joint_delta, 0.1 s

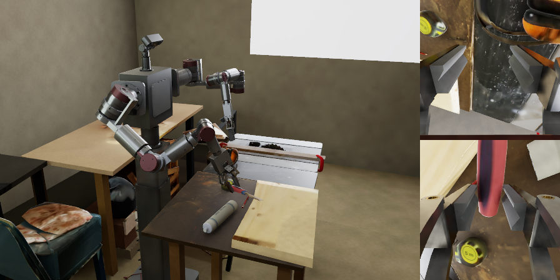R joints 145 -70 -101 -77 36 102 64, 507 -221 91, 33 26 -91, -52 -76 -40, 27. L joints -2 63 -5 -113 -76 81 67, 381 158 187, 24 -23 -94, -14 95 -27, 49. Camera 942 -1736 901, -32 88 -34, 94 34 0

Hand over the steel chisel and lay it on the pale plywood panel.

R523498537586456459592473 L499413487450476532537501
